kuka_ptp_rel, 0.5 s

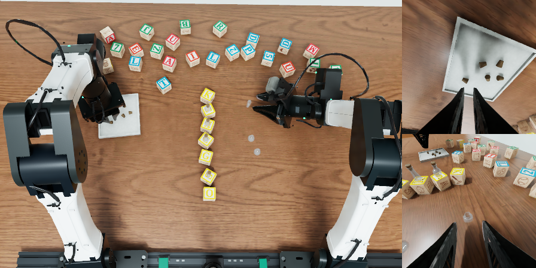R joints -2 124 60 4 -62 -55, 414 -127 30, 29 86 -43, 95 -32 -1, 37. L joints 3 121 86 -62 4 -21, 364 266 40, -10 -6 -99, 42 -91 1, 16. Camera 20 42 877, 34 -1 -94, 0 -100 2

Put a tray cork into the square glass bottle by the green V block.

R: GRIP(37.0)
L: PTP_REL {A1 -3.07, A2 0.97, A3 1.16, A4 -1.49, A5 -7.27, A6 45.95}
L: GRIP(16.7)
